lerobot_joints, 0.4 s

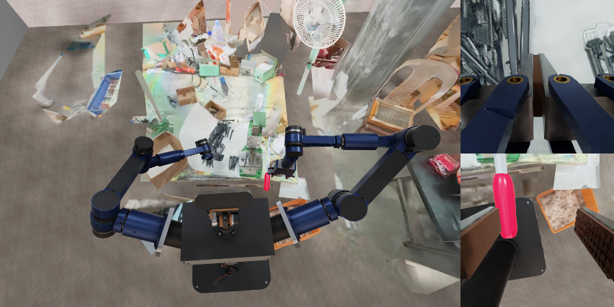R joints 25 25 -130 108 83 93, 233 -264 376, 11 -2 -99, -19 -98 0, 62. L joints -158 -94 42 -57 -38 128, 535 30 30, 44 -20 -88, -41 -91 0, 0. Camera -186 -16 1457, 46 -1 -89, -5 -100 -1
{"right_j1.pos": 24.5, "right_j2.pos": 25.5, "right_j3.pos": -129.9, "right_j4.pos": 108.4, "right_j5.pos": 83.3, "right_j6.pos": 93.5, "right_grip.pos": 82, "left_j1.pos": -158.2, "left_j2.pos": -93.8, "left_j3.pos": 41.9, "left_j4.pos": -57.0, "left_j5.pos": -38.1, "left_j6.pos": 128.2, "left_grip.pos": 0}

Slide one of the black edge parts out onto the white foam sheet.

{"right_j1.pos": 24.5, "right_j2.pos": 25.5, "right_j3.pos": -129.9, "right_j4.pos": 108.4, "right_j5.pos": 83.3, "right_j6.pos": 93.5, "right_grip.pos": 84, "left_j1.pos": -157.9, "left_j2.pos": -94.0, "left_j3.pos": 41.1, "left_j4.pos": -57.4, "left_j5.pos": -37.6, "left_j6.pos": 128.9, "left_grip.pos": 0}
